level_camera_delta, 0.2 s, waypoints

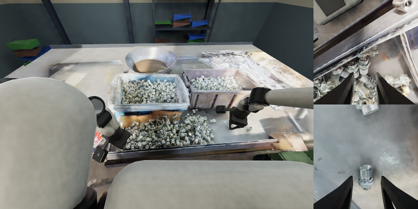R 408 546 371, 0 100 -1, 42 0 91, 38. L -161 517 254, 3 100 7, -89 0 46, 29. Base. Camera 565, 0 72 70, 100 0 0

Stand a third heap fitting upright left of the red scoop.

R500500500500500500502 L501500500500500500501 B500500500
